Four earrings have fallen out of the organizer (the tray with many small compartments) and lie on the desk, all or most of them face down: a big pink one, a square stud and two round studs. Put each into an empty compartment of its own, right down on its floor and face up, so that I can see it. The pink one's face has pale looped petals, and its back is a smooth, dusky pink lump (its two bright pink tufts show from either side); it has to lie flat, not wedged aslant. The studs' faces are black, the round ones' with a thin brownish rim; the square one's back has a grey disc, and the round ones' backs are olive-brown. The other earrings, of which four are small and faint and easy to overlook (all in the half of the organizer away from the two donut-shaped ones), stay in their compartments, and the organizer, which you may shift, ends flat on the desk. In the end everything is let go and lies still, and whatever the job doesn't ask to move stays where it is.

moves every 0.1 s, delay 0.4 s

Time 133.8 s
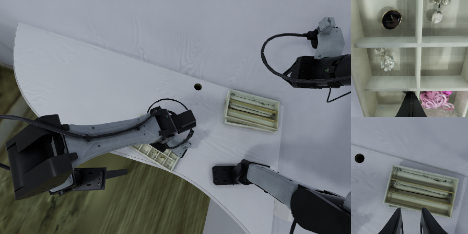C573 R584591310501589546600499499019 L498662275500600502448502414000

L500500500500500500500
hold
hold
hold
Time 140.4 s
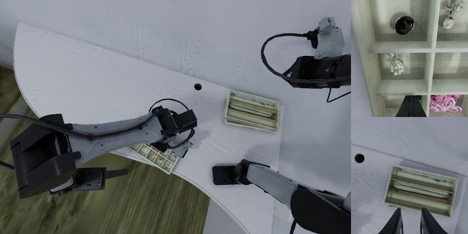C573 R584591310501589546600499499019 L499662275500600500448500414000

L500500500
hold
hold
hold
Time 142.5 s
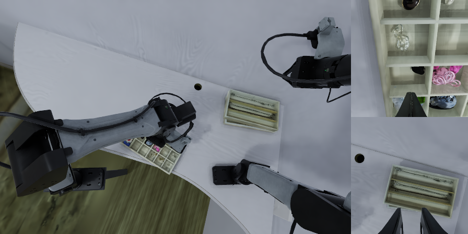C573 R584591310501589546600499499019 L496656278498600499449498414000

L487493501
L488492501
L490492501
L492494499
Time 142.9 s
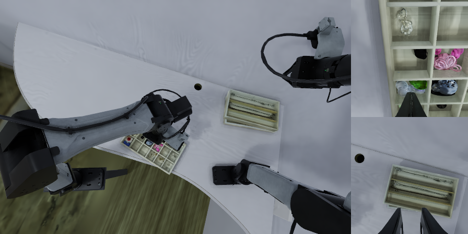C573 R584591310501589546600499499019 L494654280499600500448499414000

L494495498
L496495497
L496494497
L496494497
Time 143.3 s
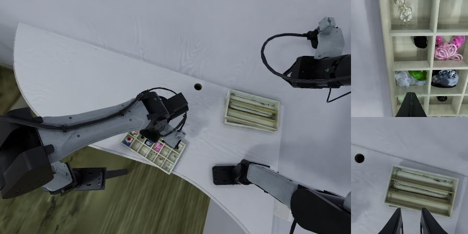C573 R584591310501589546600499499019 L491654282499600500448499414000

L496494497
L497495498
L499497499
hold
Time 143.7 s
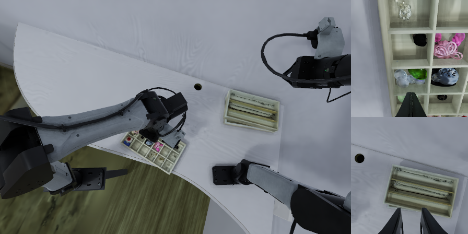C573 R584591310501589546600499499019 L491654282499600500448499415000

hold
hold
hold
hold
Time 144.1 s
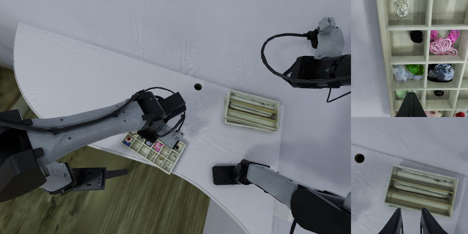C573 R584591310501589546600499499019 L490652281500600500448500415000

L507502495
L513503489
L518506485
L521508484
L518509490
L517511495500497500500
L517511497500496500500
L516509499500497499500
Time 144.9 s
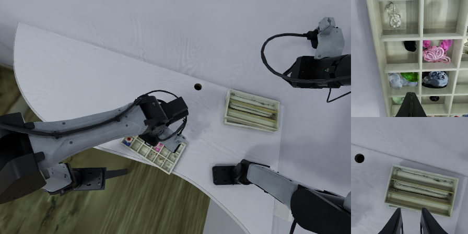C573 R584591310501589546600499499019 L492652278500600500446500416000

L515510499
L514510500
L513511500
L511512499
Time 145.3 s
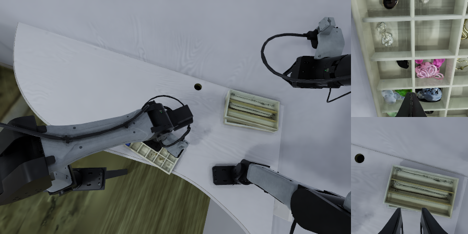C573 R584591310501589546600499499019 L494655274498600499446499416000

L509513500
L508513500
L506514499
L504513498
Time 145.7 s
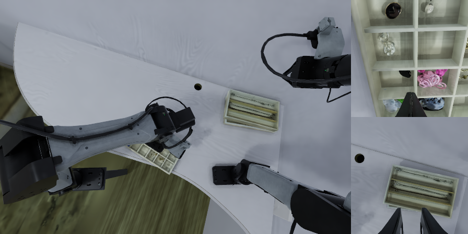C573 R584591310501589546600499499019 L496656274499600500447499415000

L503511498
L503510498
L503509498
L503509498
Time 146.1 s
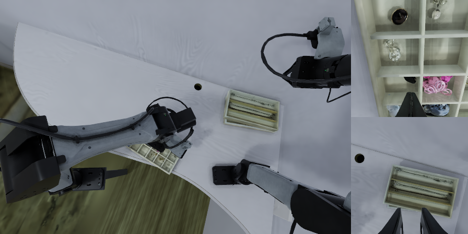C573 R584591310501589546600499499019 L497658274500600501447501415000

L503508498
L502505499
L502501499
hold
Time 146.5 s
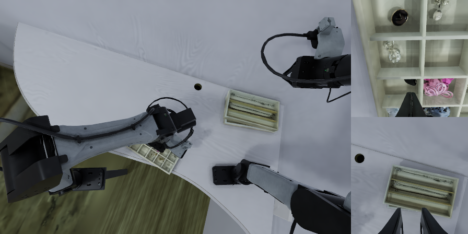C573 R584591310501589546600499499019 L498659274500600500447500415000

hold
hold
hold
L500500499
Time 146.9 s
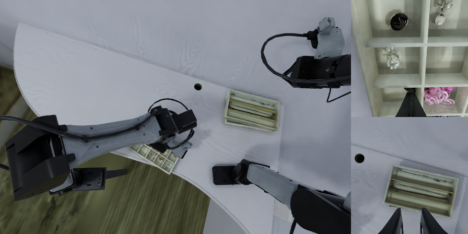C573 R584591310501589546600499499019 L498660274499600500448500414000

L500500498
L500501497
L500502497
L499503498
L499503499
L499504499
L499504499
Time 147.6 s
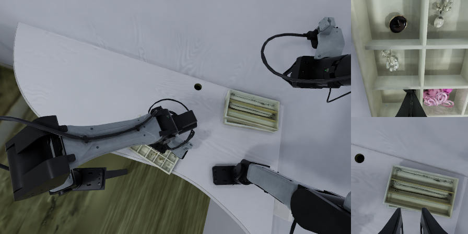C573 R584591310501589546600499499019 L498660273500600500448500415000

L499503500
L499502500
hold
hold
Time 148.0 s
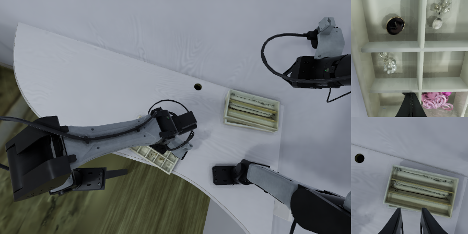C573 R584591310501589546600499499019 L498661273500600500448500415000

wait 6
L499501500
L499502500
L499502500
L499502500
L499502500
L499502501
L499501501
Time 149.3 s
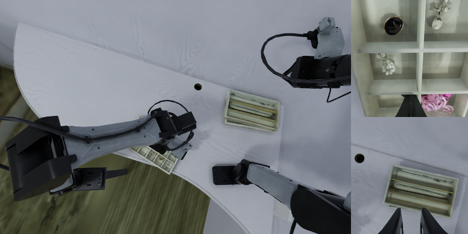C573 R584591310501589546600499499019 L498662273500600500448500415000

hold
L499500501
hold
L499500501
L499500502
L499499502
L499499502
L499499503
L499499503
L499499504
L499499504
L499499505
L499499505
L499499505
L499499506
L499499506
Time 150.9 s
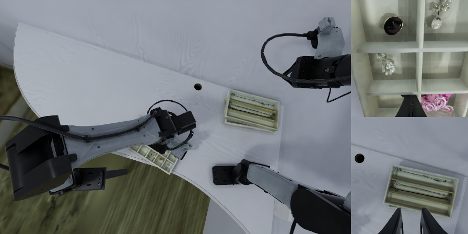C573 R584591310501589546600499499019 L498662273500600499448499415000

L499499507
L499499507
L500499505
L500499504
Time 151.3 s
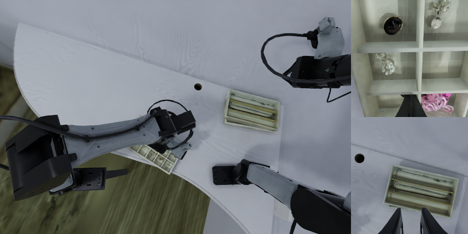C573 R584591310501589546600499499019 L498662273500600498448499415000

L500499504
L500499504
L500499504
L500499504
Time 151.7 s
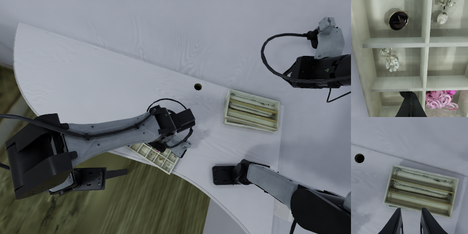C573 R584591310501589546600499499019 L498662274501600498448499415000

L500499503
L500499502
L501499501
L502499499
L502500499
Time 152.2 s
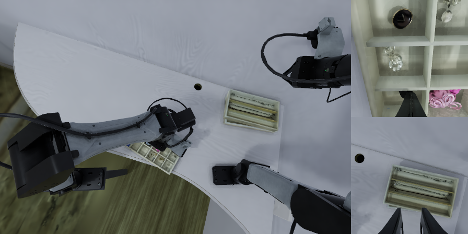C573 R584591310501589546600499499019 L498662275500600499448499415000

L502501499
L503500499
L503501499
L503501499
L503501499
L500500500500500500500
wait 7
L500490500
L500481500
L501469500
L500461499
L483454503500493499514
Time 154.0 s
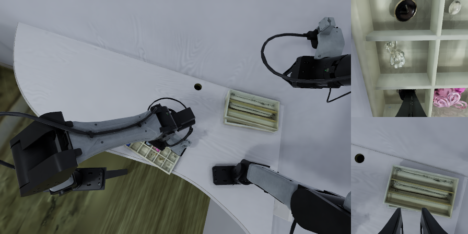C573 R584591310501589546600499499019 L497663276498600500448499415000

L465449506500485499506
L449447510500480499506
L441451510500477499500
L443463504499480501520
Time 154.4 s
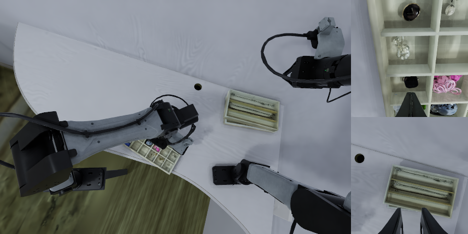C573 R584591310501589546600499499019 L498657277497600500448498415002

L448472501498483502516
L455477500498485502508
L456479501498486501517
L456478501499486501517
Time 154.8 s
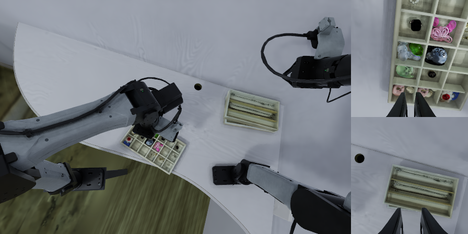C573 R584591310501589546600499499019 L485642284500600501465501406014

L458479500499488501510
L470484497499492500500
L475486496499494500519
L479488496499496500519
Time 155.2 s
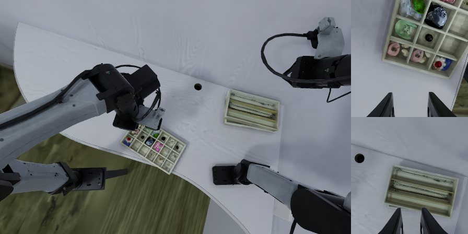C573 R584591310501589546600499499019 L471635288499600500481500402037

L479487497500496499510
L482487498501497499500
L486487498501497498500
L489488497
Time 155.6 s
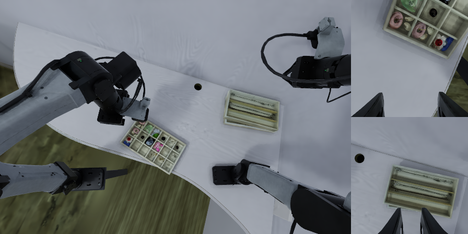C573 R584591310501589546600499499019 L461630290498600499492499400055

L491489498501498498500
L492488498502499498500
L492487499503499498500
L493487499503499498500
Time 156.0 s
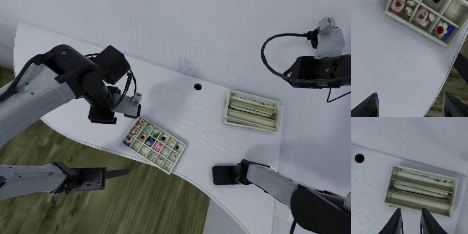C573 R584591310501589546600499499019 L456629291497600498497498400060

L495488498503499498500
L498489498503500498500
L499490497503500498500
L499490498503500498500
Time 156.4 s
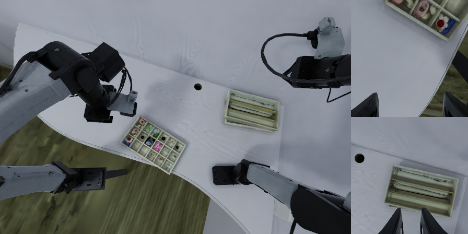C573 R584591310501589546600499499019 L453628291497600497499497400060

L499490498503500498500
L500491498503500498500
L500492498502500498500
L500495499
hold
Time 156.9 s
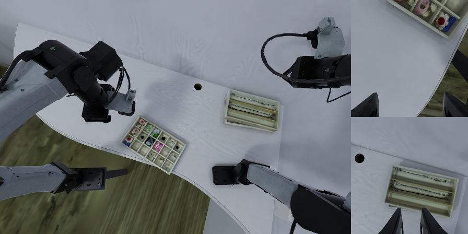C573 R584591310501589546600499499019 L452627291497600497500497400060

hold
hold
hold
hold
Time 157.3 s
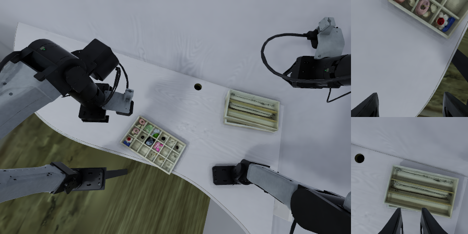C573 R584591310501589546600499499019 L452625291498600500500500400060

hold
hold
hold
hold
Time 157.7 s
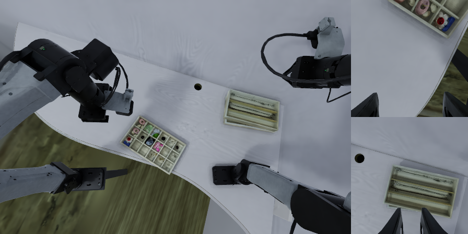C573 R584591310501589546600499499019 L452625291498600500500500400060

hold
hold
hold
hold
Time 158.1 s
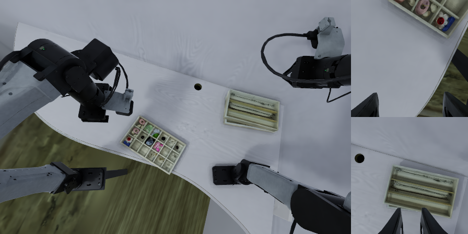C573 R584591310501589546600499499019 L452625291498600500500500400060

hold
hold
hold
hold
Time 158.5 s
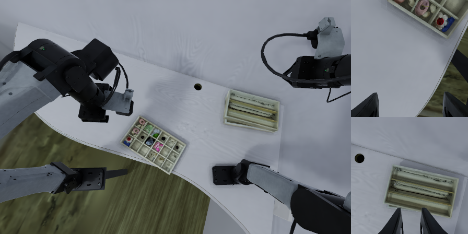C573 R584591310501589546600499499019 L452625291499600499500499400060

done
